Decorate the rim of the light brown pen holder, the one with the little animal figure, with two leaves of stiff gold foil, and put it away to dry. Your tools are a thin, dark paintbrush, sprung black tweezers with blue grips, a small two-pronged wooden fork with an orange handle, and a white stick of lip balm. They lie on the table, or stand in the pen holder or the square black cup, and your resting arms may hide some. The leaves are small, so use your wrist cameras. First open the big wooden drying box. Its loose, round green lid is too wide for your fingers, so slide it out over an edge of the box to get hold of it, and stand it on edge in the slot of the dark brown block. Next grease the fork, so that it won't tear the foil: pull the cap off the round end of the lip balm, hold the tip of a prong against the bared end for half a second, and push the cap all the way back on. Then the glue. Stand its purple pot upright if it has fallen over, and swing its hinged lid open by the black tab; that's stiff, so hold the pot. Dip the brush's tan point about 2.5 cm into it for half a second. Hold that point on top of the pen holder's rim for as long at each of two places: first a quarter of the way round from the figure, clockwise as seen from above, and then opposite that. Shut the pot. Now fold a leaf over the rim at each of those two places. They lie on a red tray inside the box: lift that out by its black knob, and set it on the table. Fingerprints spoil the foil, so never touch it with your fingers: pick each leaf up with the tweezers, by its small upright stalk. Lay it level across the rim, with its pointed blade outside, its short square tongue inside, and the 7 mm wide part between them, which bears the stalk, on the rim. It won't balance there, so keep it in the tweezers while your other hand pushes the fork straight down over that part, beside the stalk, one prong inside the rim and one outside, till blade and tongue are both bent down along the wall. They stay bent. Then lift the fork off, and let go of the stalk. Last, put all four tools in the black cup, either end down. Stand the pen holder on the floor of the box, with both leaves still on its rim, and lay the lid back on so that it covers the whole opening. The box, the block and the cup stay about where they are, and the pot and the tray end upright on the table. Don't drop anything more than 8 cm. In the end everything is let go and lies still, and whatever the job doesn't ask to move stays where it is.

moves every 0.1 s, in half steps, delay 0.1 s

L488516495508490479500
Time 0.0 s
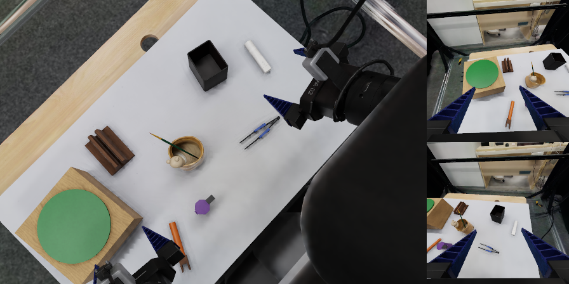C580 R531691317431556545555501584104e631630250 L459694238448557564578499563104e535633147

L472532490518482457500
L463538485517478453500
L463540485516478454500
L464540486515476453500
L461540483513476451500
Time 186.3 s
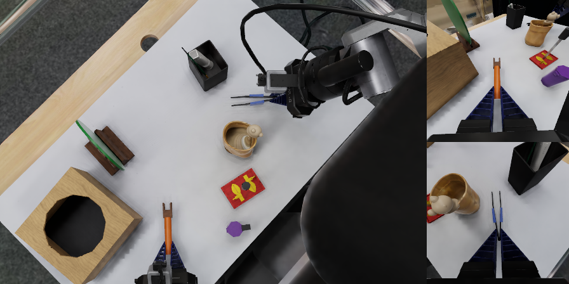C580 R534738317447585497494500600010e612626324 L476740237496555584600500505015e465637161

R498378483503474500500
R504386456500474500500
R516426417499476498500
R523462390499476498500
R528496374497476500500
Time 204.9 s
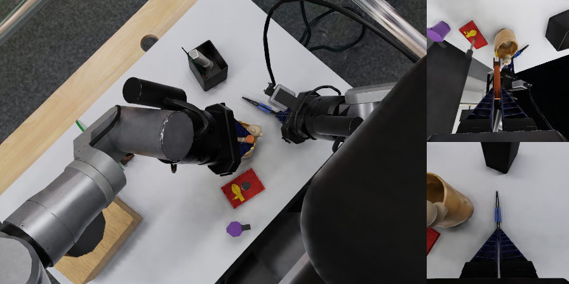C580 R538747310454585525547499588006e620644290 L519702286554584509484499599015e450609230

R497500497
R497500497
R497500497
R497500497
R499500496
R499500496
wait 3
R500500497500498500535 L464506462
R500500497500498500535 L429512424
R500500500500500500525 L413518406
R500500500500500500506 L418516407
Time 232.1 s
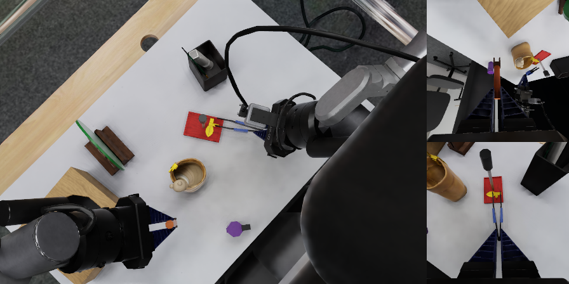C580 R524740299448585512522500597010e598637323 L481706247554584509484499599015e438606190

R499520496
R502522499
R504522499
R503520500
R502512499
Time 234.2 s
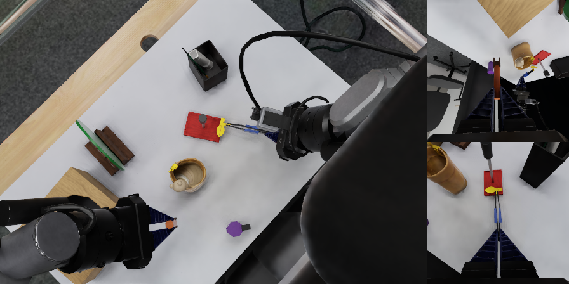C580 R530740297448585512522500598007e603635322 L481706247554584509484499599015e438606190

hold
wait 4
R500476500500480494495 L504486517497476503490
R500452497501462492495 L512470535497452505490
R486438499500456494495 L519462540500446503490
R486442493499454496495 L522462537503446500490
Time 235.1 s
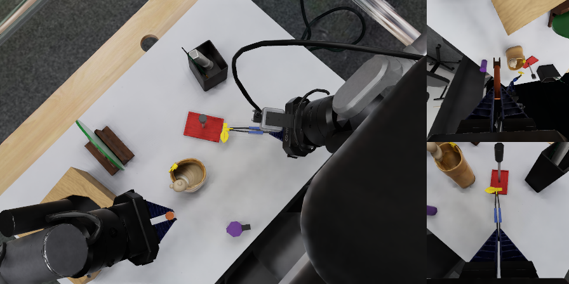C580 R532734297451587503505499600007e601628328 L482703252548585520461501592015e437602187

R472448490499454498495 L522462537503446497490
R464456483499456498495 L524460537505448493490
R452468478498454501495 L517476520505474496490e502496485
R446478478498454501495 L511490504502494499490e502508485
R443488478498456504495e435482511
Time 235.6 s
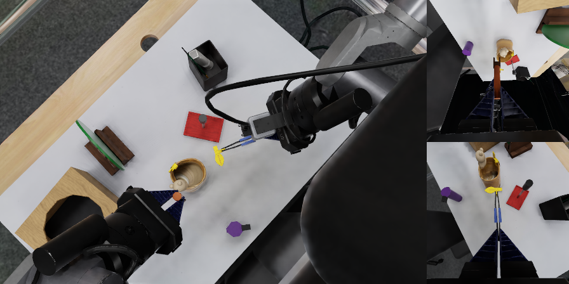C580 R526724293456588484467501594007e590616338 L485695260538584539429500571015e437596183

R442492479498456507495e439486506
R440492480497458508495
R439492482496456511495
R466510495500474506495
R490526506501494502495e499524493
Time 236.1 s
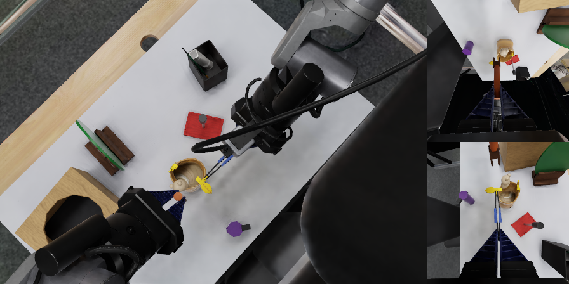C580 R511722285462585463431500572007e570610340 L486695260538584539429500570015e437596183

R501526502e522534492
R493516501
R491506502
R492500499
R492496499
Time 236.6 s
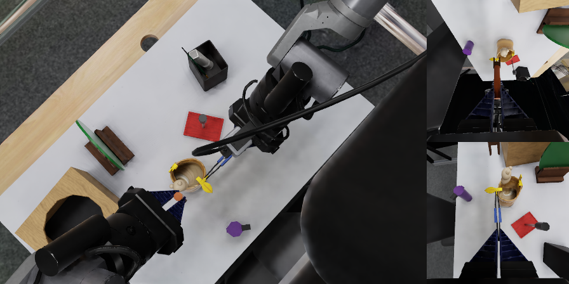C580 R512727286463585463430500571007e570614339 L486695260538584539429500570015e437596183

R492496499
R492496499
R492496499
R492496499
R492496499
R492496499
R494498500
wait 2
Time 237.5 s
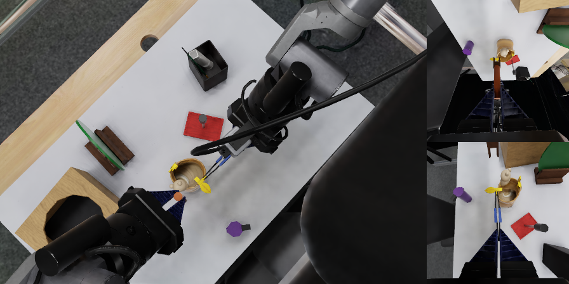C580 R511726286462585462430500571007e570614339 L486695260538584539429500570015e437597183

hold
R500502500 L514508517
R500504500 L529516530
R502504499 L523510523
R503506500500502500495e520518496 L517510520
R503506500e524520495 L520514523
R504508502 L523512523
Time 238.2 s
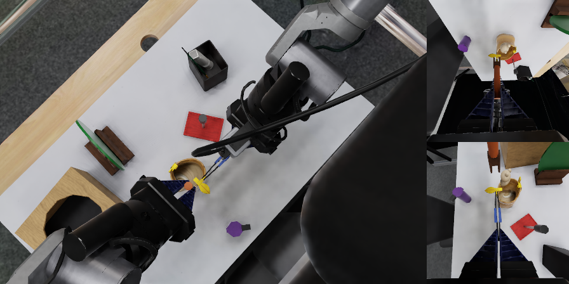C580 R511727286462584462430500571007e571616338 L491698265538584539428500570015e437601189

R503504500 L509508513
R503506500 L505512509
R503508500 L505516506
R503508500e514514495 L505516506
R504506499e517516496 L502512506
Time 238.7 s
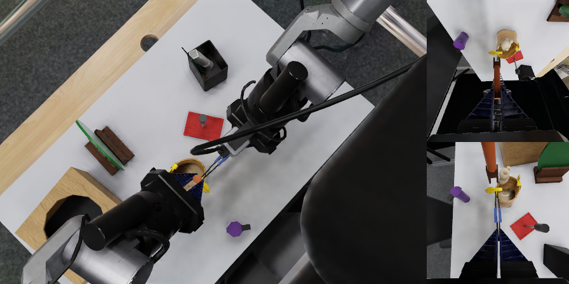C580 R511728286462585463430500571007e573618338 L494701268538584539429500570015e437605192

R504504502 L501510504
R504504502 L503510503
R504502502 L501512502
R504502502 L500512503
R504502502 L498510501
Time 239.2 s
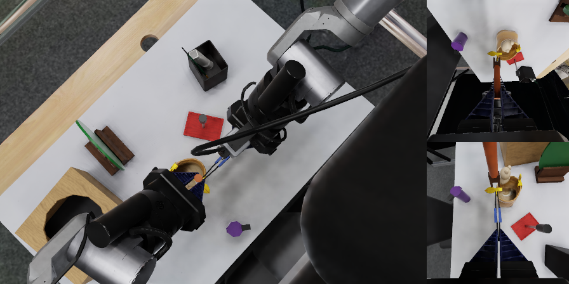C580 R511728286462584463430500572007e574619337 L494703269538584539429500570015e438607193

R504502502 L500504500
R504502502
hold
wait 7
L501506502
L500512500
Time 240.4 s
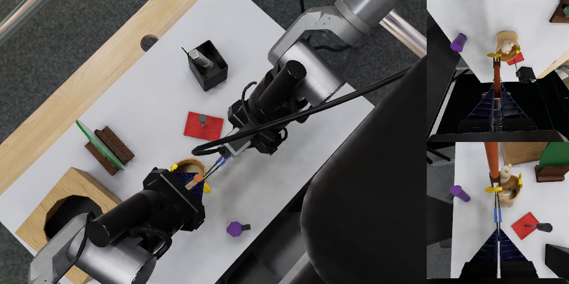C580 R511729286462585463430500572007e575619337 L494704269538584539429500570015e438608193

L499516498
L499516498
L500514500
L500512500
L500512500
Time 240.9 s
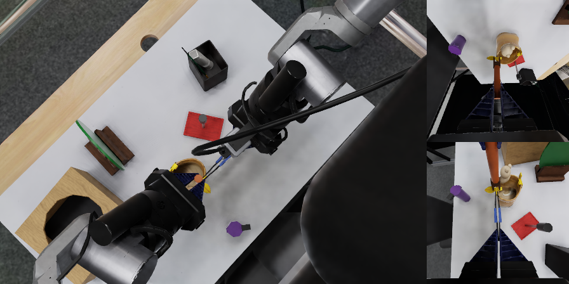C580 R511729286462585463430500572007e575619337 L494708269538584539429500570015e439610194

L500514500
L499508498
L499508498
L499510498
L499508498
